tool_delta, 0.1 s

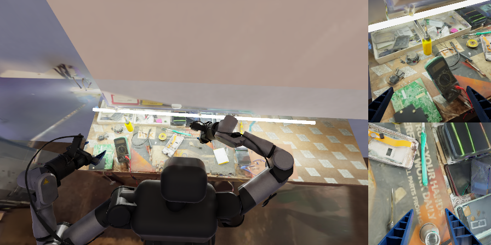R 88 1048 500, -39 86 33, 28 -23 93, 46. L -433 891 351, 35 60 72, 90 0 -43, 101. Camera 1116, 0 88 48, 100 0 0

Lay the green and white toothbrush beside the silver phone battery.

R543495537509503504499
